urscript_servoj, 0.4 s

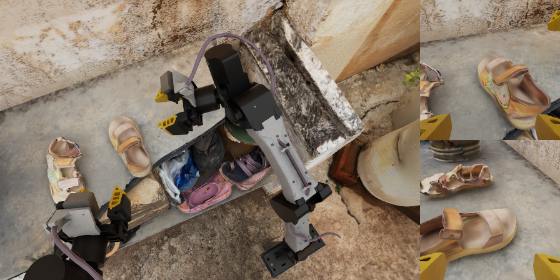R joints 6 117 144 -59 -59 -28, 451 -42 100, 34 90 -27, 93 -36 -1, 59. L joints -6 69 95 -43 17 5, 335 141 124, 88 -39 -28, -41 -91 1, 59. Camera 147 -12 650, 32 -16 -93, -48 -87 -2
servoj([0.0973, 2.0435, 2.5124, -1.0296, -1.0320, -0.4887]) # right
rq_move(94) # right
servoj([-0.1116, 1.2037, 1.6525, -0.7487, 0.3047, 0.0799]) # left
rq_move(95) # left

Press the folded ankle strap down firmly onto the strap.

servoj([0.0973, 2.0530, 2.5140, -1.0322, -1.0320, -0.4887]) # right
servoj([-0.1116, 1.2037, 1.6525, -0.7487, 0.3047, 0.0818]) # left
rq_move(93) # left
